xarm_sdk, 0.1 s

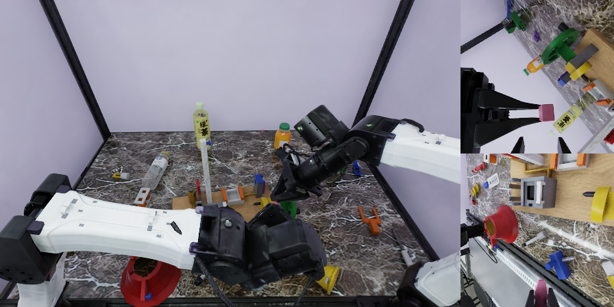R 191 -111 205, 1 63 -78, 16 -77 -62, 10. L 132 -96 222, 82 -35 -45, -16 61 -78, 28. Camera -171 -6 653, 76 1 -65, 0 -100 -1
right.set_servo_cartesian([190.8, -111.2, 204.7, -141.4, -6.5, 6.8])
right.set_gripper_position(84)
left.set_servo_cartesian([131.7, -96.1, 221.5, -120.1, 26.3, -127.6])
left.set_gripper_position(251)

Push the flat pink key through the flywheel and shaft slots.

right.set_servo_cartesian([190.6, -111.4, 204.1, -141.6, -6.5, 6.8])
right.set_gripper_position(0)
left.set_servo_cartesian([139.5, -105.4, 204.7, -121.7, 26.5, -128.9])
left.set_gripper_position(245)
